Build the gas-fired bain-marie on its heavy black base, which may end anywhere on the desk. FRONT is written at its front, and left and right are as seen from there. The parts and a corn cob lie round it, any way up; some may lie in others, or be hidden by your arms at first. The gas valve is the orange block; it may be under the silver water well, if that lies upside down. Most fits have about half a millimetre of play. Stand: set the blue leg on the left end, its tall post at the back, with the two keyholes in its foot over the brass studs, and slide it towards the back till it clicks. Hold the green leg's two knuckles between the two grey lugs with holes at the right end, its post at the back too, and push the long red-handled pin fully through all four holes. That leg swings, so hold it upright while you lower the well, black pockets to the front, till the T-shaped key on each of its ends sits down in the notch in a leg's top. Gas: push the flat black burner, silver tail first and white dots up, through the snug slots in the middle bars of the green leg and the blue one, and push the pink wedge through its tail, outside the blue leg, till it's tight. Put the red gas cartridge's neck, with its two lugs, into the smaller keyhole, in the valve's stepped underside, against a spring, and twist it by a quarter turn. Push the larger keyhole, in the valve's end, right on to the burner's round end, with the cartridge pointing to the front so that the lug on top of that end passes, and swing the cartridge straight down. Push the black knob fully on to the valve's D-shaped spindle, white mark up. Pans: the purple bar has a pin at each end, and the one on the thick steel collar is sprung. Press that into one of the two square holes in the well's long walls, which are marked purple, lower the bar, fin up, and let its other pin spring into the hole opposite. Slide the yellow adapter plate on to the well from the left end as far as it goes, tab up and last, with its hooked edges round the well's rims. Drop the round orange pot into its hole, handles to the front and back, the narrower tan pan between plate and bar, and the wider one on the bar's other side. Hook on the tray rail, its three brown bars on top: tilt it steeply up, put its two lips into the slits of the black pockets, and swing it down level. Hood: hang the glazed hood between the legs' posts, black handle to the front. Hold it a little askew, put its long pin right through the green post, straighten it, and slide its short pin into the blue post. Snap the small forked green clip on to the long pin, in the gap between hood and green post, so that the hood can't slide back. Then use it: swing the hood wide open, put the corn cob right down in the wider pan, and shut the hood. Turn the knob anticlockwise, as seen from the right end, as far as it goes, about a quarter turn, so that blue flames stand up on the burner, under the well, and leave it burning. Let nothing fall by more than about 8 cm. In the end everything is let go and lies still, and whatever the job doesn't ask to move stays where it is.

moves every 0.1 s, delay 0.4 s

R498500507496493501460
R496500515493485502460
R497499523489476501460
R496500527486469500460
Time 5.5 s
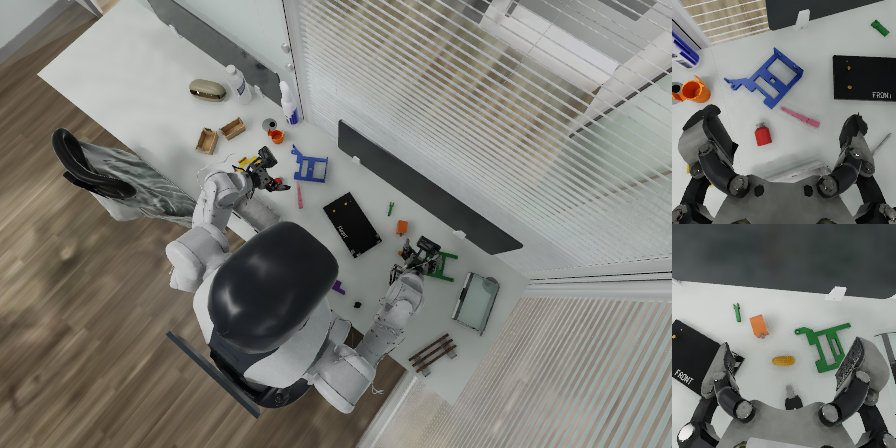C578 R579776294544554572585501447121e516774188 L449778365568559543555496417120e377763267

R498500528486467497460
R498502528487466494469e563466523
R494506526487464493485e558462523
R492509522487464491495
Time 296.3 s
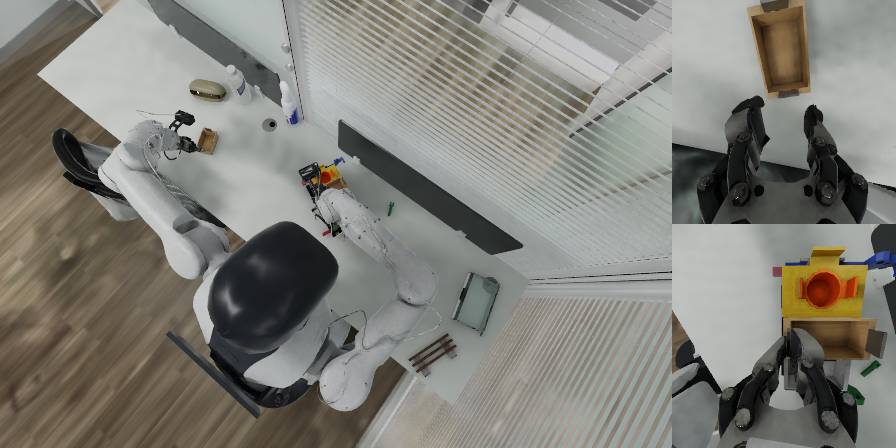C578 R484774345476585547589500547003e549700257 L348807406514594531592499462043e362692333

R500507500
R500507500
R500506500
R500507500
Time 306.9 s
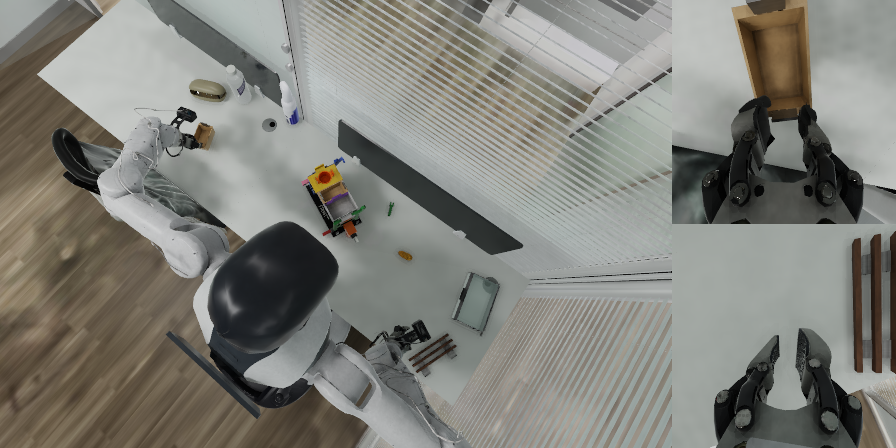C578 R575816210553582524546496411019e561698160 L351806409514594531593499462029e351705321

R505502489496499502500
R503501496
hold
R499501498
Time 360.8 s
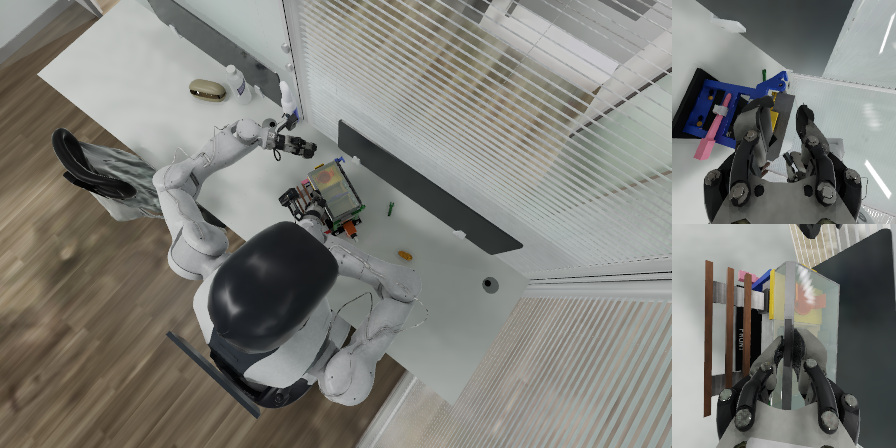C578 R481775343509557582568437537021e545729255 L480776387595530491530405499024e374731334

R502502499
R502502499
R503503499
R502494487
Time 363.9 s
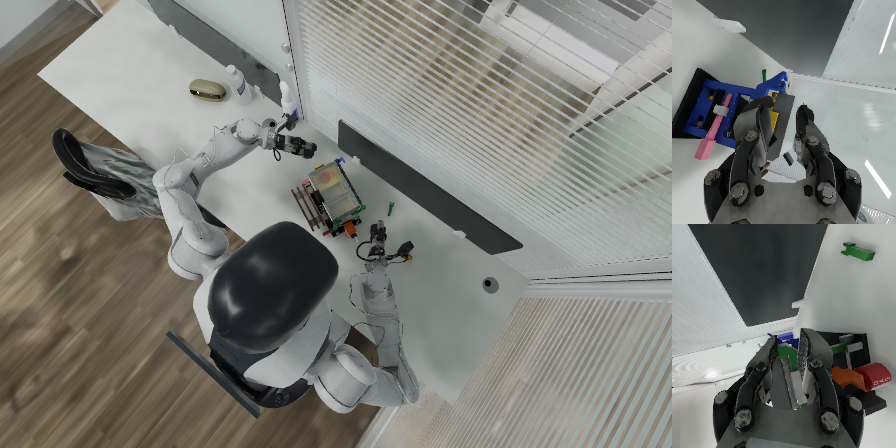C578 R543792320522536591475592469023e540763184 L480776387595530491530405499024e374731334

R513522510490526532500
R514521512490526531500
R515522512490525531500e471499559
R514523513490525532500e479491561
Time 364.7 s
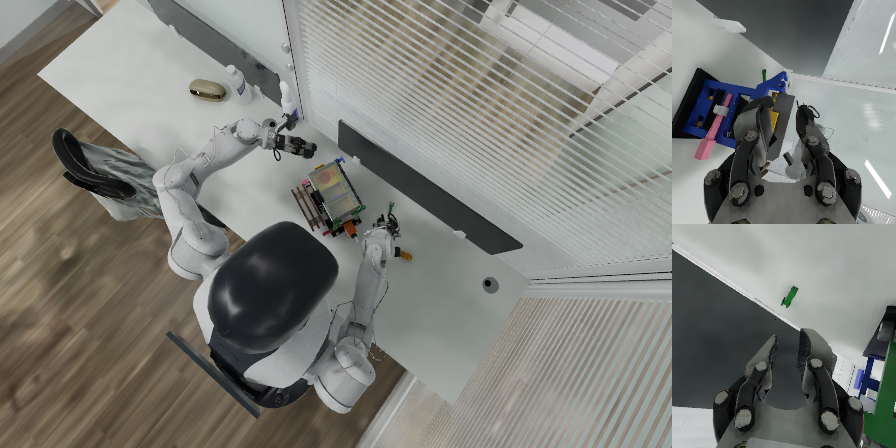C578 R552811326523583551403523505023e513773219 L480776387595530491530405499024e374731334

R502507503497505505500
R500502500
R500502498
R500502498
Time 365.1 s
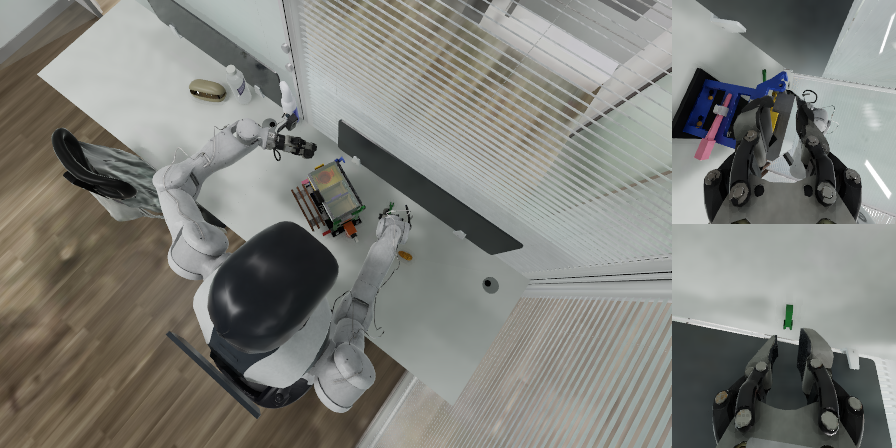C578 R555818331511591540403501525023e513768234 L480776387595530491530405499024e374731334

R500502498
R500502498
R500502498
R500502499
R499501499
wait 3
R500508502
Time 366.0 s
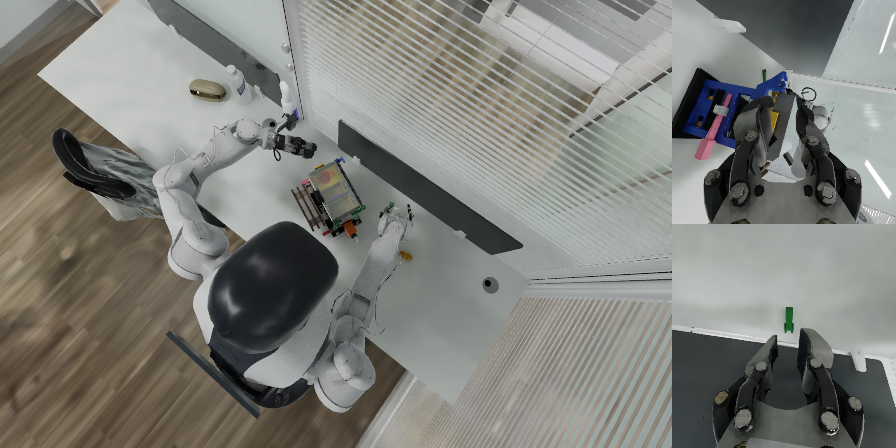C578 R555818332510591539404500527023e514767237 L480776387595530491530405499024e374731334

R501515505500501501500
R501512505
R502508506
R502508508
R502508507
R502506506
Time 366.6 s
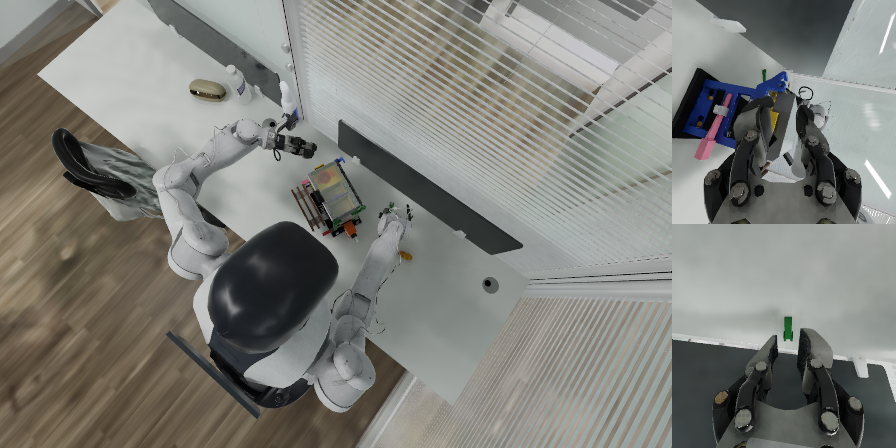C578 R555823332510592538404499527023e514766237 L480776387595530491530405499024e374731334

R502505505
R502505505
R502505505e508498501
R501504505e509498501
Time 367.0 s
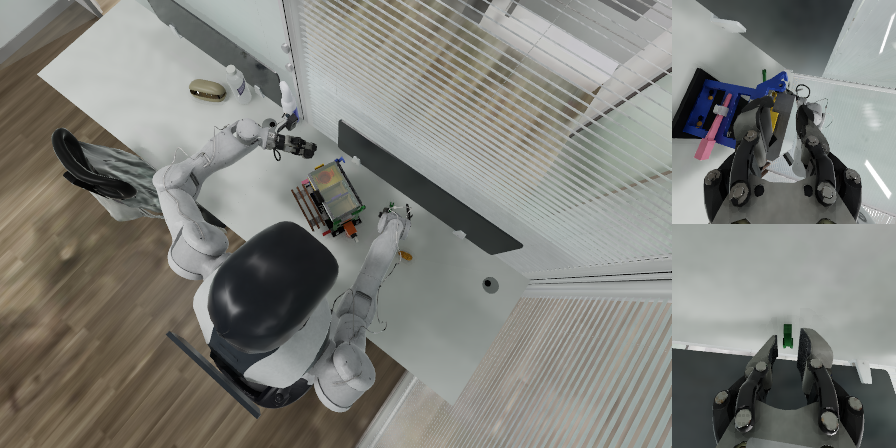C578 R555826334510592538404499527023e515765239 L480776387595530491530405499024e374731334

R503504504
R502501503500500499477
R502499502500500499477
R501499502501500499488
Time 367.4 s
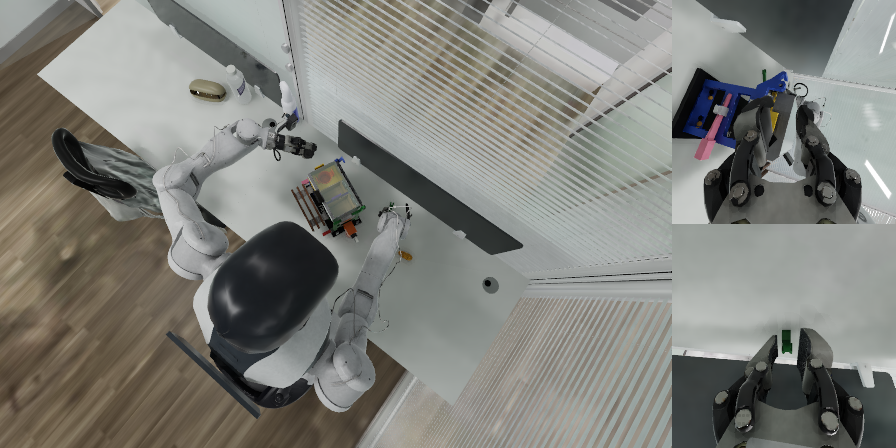C578 R556829335510592538404499528023e517765239 L480776387595530491530405499024e374731334

R501500501501500500491
R501499501501500500491
R501499502501500500491
R501499502
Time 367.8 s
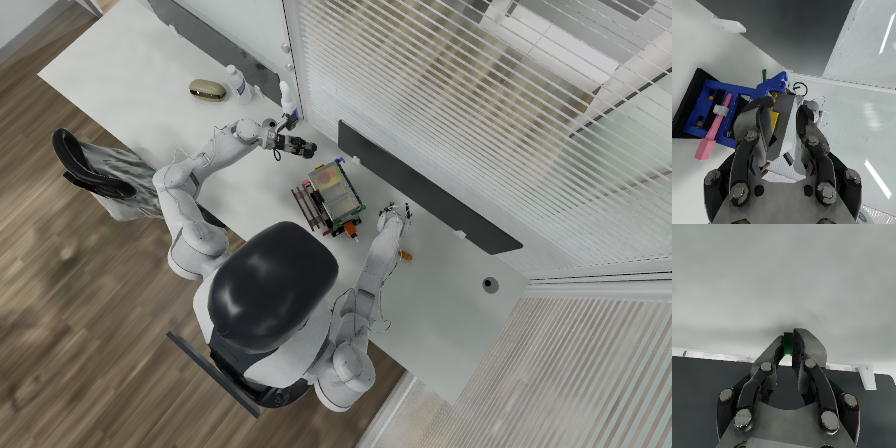C578 R556829335510592538404499528009e518764239 L480776387595530491530405499024e374731334

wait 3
R501487501
R501474501
R500469500501496496491
R498470500502492492491
R497476498503485485491
R496480498505480479491
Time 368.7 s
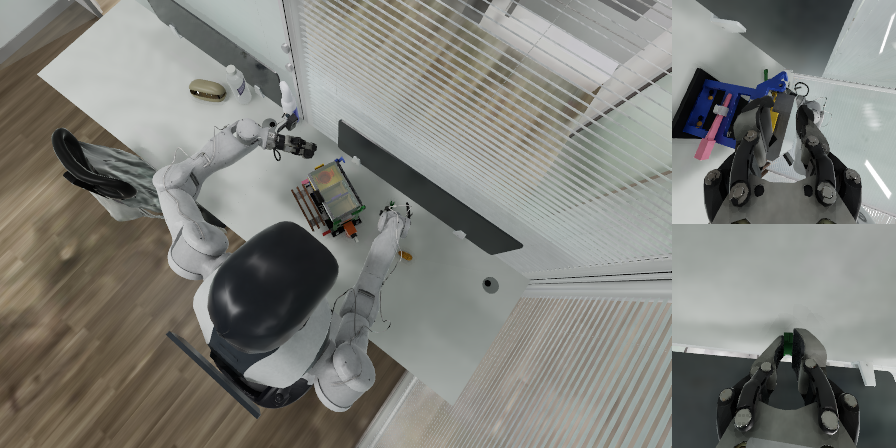C578 R556824336510592539404499528009e517765238 L480776387595530491530405499024e374731334

R494479498507476475491
R492477498508473473491
R492474498508472473491
R491472498508472472491
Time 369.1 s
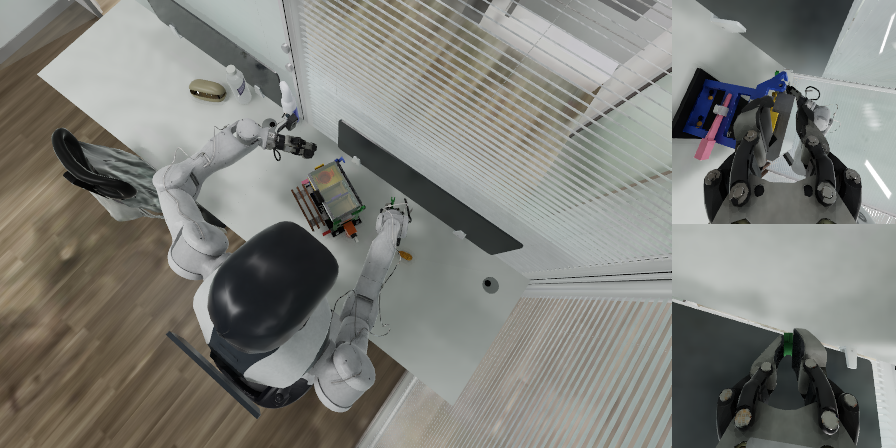C578 R556813336520586547402518509009e519768232 L480776387595530491530405499024e374731334

R491470499508472472491
R489470498507472472491e529494468
R490468499507473471491e531490471
R488467499508473471491
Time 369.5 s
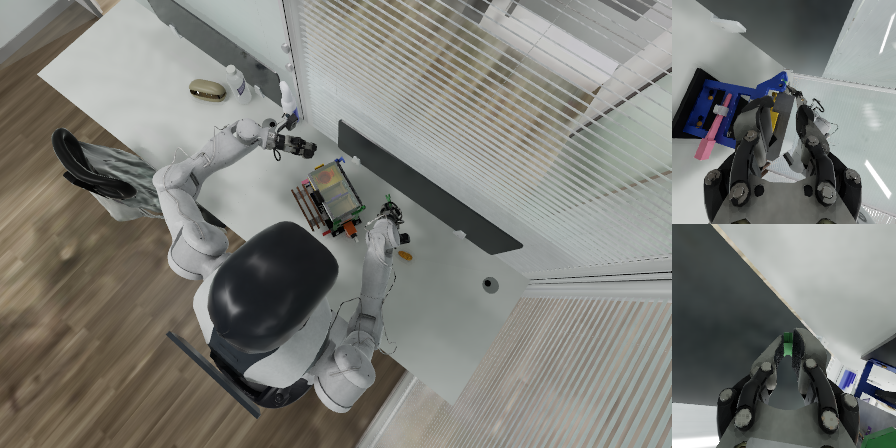C578 R555802337529569567420556477009e526771218 L480776387595530491530405499024e374731334

R489469499507475472491
R490470500506476473491
R491477501505481478491
R494483500504486483491
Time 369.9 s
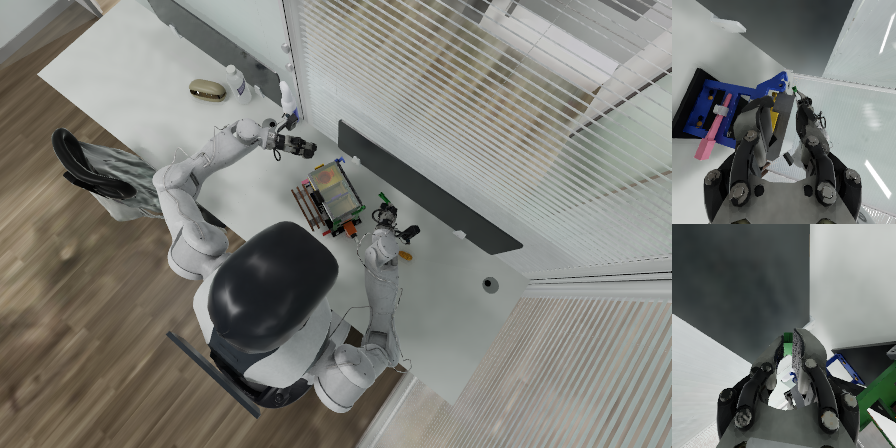C578 R551788337522549584463584461009e538767206 L480776387595530491530405499024e374731334

R494488500503488487491
R495489501503490489491
R492486501504485483491
R489483501505479477491
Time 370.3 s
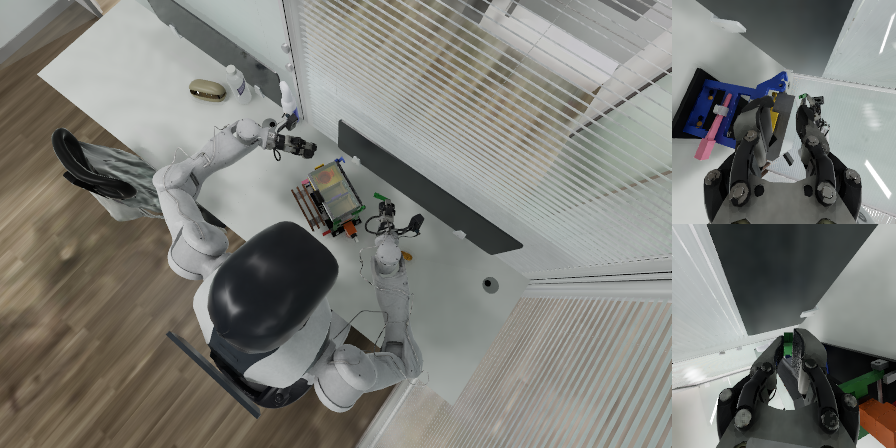C578 R548779338511537592503593462009e550759201 L480776387595530491530405499024e374731334

R489483500506475473491
R489485500507474472491e515481502
R489489500507474471491e512484506
R488491501507474472491
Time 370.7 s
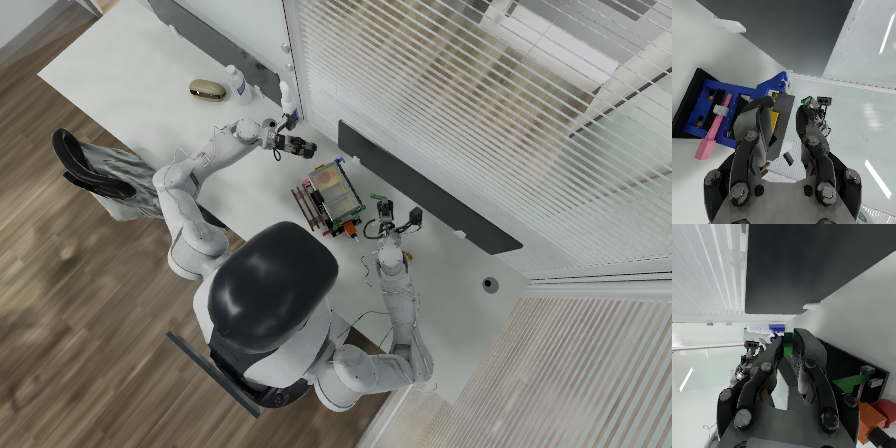C578 R544772338498530595533590472009e557752200 L480776387595530491530405499024e374731334

R487494500506474471491
R487496500506475470491
R486497501505478473491
R485498502504480477491
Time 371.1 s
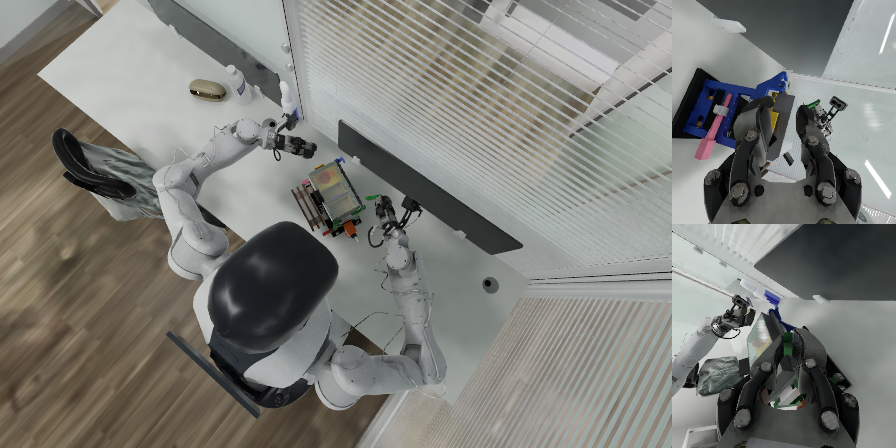C578 R537766339471526592572569503009e563745202 L480776387595530491530405499024e374731334

R486498501502485483491
R488499501501490488491
R492499501501494494491e498502506
R497500501e498504502
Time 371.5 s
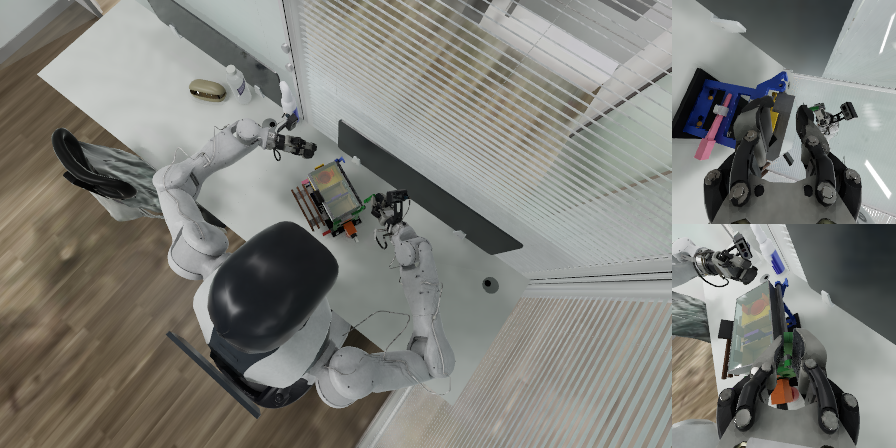C578 R531765339453535581587535535009e566739207 L480776387595530491530405499024e374731334

hold
R499502499
R499501499
hold
